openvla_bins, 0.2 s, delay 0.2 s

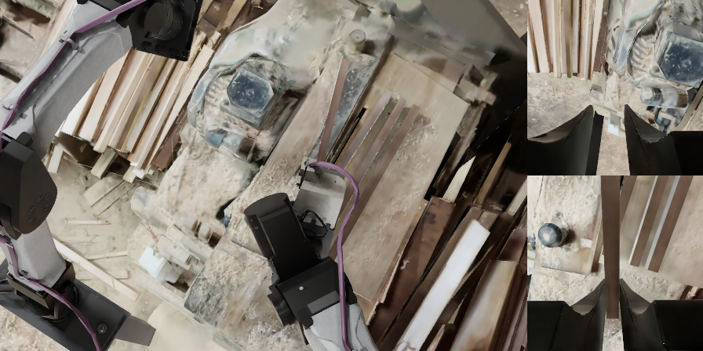R 53 101 960, 12 -31 94, 97 25 -4, 11. L -138 -196 994, 10 -13 99, 96 25 -7, 29. Camera 1392, 0 -29 -96

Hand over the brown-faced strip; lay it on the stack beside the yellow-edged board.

122 128 128 130 129 124 0 143 141 120 128 128 126 88
